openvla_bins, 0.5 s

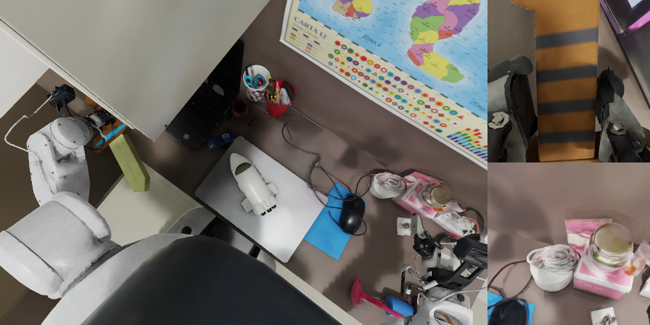R 455 136 583, 33 -84 44, 94 33 -9, 120. L -449 -147 829, -4 -40 92, 87 -47 -16, 41. Camera 856, 0 -20 -98

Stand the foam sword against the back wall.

128 128 128 128 128 128 255 185 125 119 139 132 177 0
